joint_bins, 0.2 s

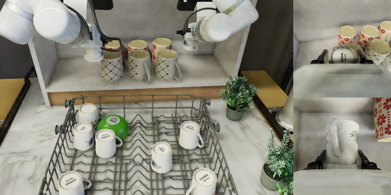R joints -16 -16 -29 -83 60 130, 300 -216 223, 91 0 -42, 0 100 0, 55. L joints -9 -20 -38 63 71 -119, 146 147 264, 83 -16 -54, -19 -98 1, 57. Camera -619 48 601, 80 -8 -59, -9 -100 1

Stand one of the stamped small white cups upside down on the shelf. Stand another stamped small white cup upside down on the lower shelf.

128 128 128 128 128 128 115 163 122 137 139 117 130 114
